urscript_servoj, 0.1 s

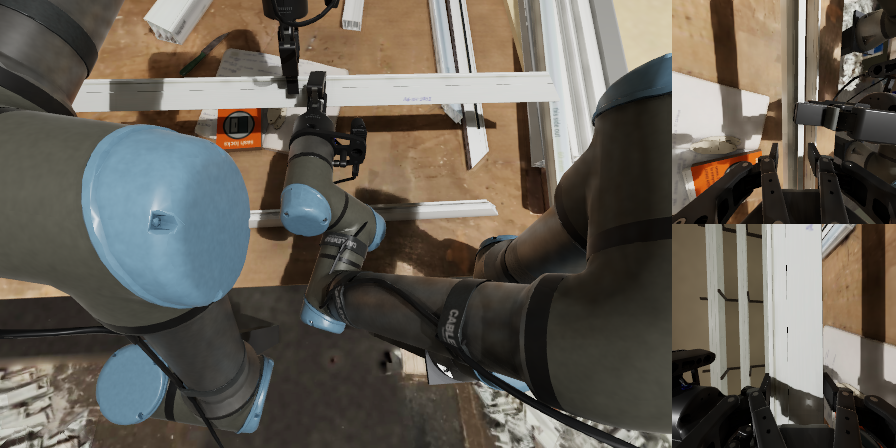R joints -20 -104 -133 6 21 137, 516 -12 214, 95 -13 -29, -29 0 -96, 64. L joints -102 -117 -64 -113 87 79, 524 43 228, -43 0 -90, -90 -1 43, 42. Camera 82 0 728, 28 -5 -96, -6 -100 3
servoj([-0.3531, -1.8158, -2.3170, 0.1031, 0.3659, 2.3878]) # right
rq_move(70) # right
servoj([-1.7778, -2.0424, -1.1248, -1.9685, 1.5117, 1.3748]) # left
rq_move(134) # left

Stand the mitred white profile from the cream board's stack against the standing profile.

rq_move(184) # right
servoj([-1.7782, -2.0389, -1.1348, -1.9620, 1.5101, 1.3734]) # left
rq_move(144) # left
